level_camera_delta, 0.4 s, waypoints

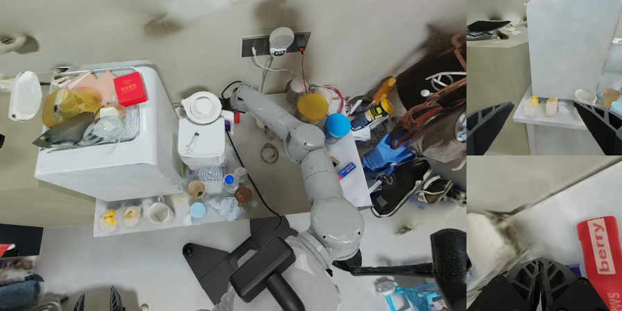R -45 1011 615, -38 88 30, 88 44 -18, 0. L -386 775 -133, -25 25 93, 97 1 25, 79. Camera 1033, 0 94 35, 100 0 0

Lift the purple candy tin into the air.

R507500457461528507500
